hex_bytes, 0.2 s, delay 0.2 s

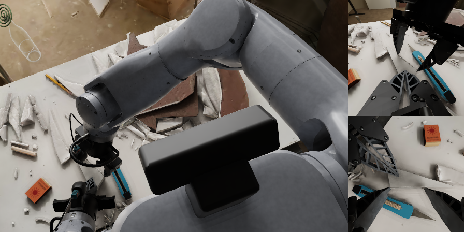R -206 887 201, -26 91 -31, -74 2 67, 74. L -210 882 154, -5 69 72, 100 0 7, 0. Camera 905, 0 93 36, 100 0 0

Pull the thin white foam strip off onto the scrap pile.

7F080677F8008008001D48077FD804800800800FED
